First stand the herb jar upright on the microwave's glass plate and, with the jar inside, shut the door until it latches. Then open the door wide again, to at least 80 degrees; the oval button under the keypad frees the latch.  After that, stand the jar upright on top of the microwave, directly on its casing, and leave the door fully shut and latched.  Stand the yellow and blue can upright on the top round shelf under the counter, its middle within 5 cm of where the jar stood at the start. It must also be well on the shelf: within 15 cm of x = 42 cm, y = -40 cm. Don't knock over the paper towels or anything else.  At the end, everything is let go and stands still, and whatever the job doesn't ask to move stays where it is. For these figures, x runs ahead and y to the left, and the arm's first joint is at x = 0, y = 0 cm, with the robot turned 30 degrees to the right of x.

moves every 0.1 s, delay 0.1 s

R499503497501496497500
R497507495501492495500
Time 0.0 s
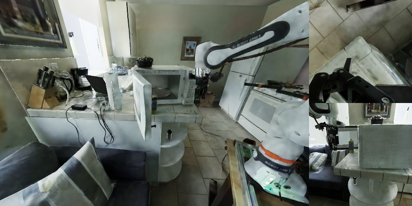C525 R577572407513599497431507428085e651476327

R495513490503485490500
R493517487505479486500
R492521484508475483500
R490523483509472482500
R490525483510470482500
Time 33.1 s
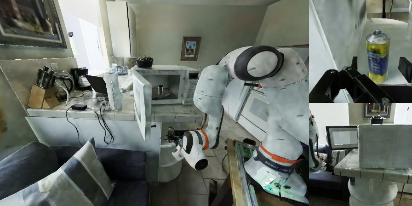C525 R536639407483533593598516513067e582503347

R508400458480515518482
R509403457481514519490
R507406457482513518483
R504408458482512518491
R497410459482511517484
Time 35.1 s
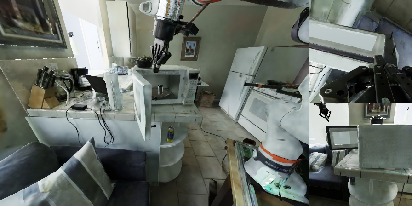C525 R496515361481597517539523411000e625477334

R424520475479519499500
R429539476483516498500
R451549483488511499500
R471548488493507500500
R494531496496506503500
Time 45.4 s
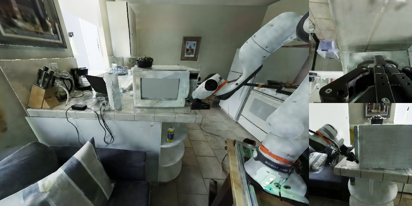C525 R575594455497565576400499497000e632476345

R500500500
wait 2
R500498501
R500498501
R501494490
R502489479
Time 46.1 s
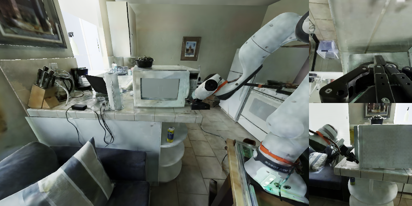C525 R575594455497566575400499497000e633476344

R503480464500498500500
R504470451499497499500
R504464452498494498514
R506462455497492498500
R507465464496491498500
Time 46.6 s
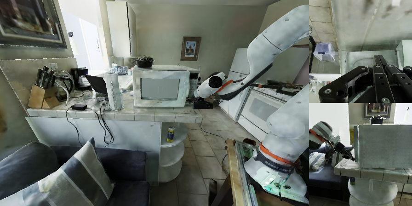C525 R573588446494568573400499493007e636475335

R508470471496491498495
R507475476496490498495
R505479477495490498500
R503480478495490498505
R502480477494490498500
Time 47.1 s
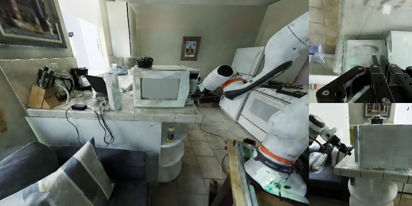C525 R574577440487571569402499482010e644476321

R501479476494489497505
R502478475494488497500
R503476473493487496507
R503474471491486495500
R502469468489483494509
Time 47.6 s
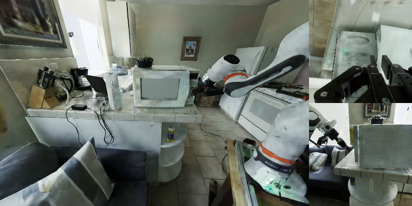C525 R572567436479575562405499469017e657478317

R499465467488480494506
R495458469487476493513
R492454470486473492508
R489452474484469490516
R485451478484467489510
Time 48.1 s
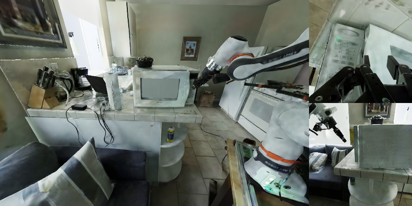C525 R571552429472584547415502447034e675484320

R481452484484465487519
R478453490484464486511
R475455495485463485520
R473456499486463484511
R471456501488463483520
